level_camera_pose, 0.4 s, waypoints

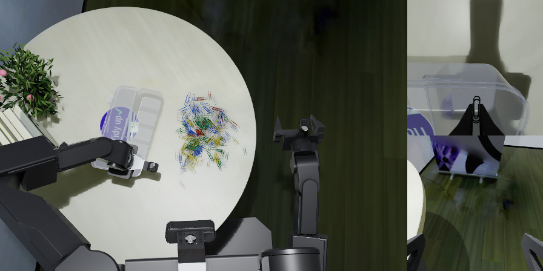R 276 1316 384, -5 39 92, 100 -1 6, 100. L -237 1372 252, 0 100 0, -24 0 -97, 6. Camera 1409, 0 97 25, 100 0 0
R569829346495539592600499506100 L441843313500600500476500403006

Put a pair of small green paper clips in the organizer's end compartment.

R569829346495539592600499506099 L442845313500600500476500403020
